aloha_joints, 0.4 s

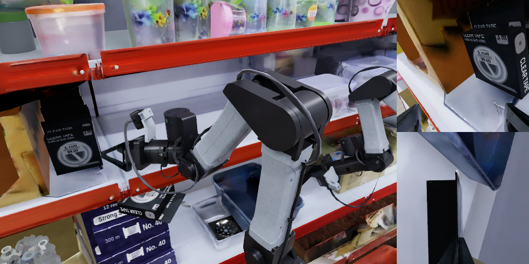R joints 12 143 29 79 -19 -102, 359 -178 110, 69 48 -54, 45 30 84, 2. L joints 16 86 32 50 -38 16, 357 516 418, 59 80 -6, 75 -58 -33, 70. Camera -257 573 758, 81 -37 -45, -43 -90 -4
[0.273, 1.504, 0.552, 0.874, -0.662, 0.288, 0.71, 0.211, 2.501, 0.514, 1.381, -0.324, -1.788, 0.02]

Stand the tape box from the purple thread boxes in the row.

[0.653, 1.323, 0.211, 1.107, 0.206, 0.727, 0.72, 0.199, 2.399, 0.423, 1.364, -0.337, -1.791, 0.00]
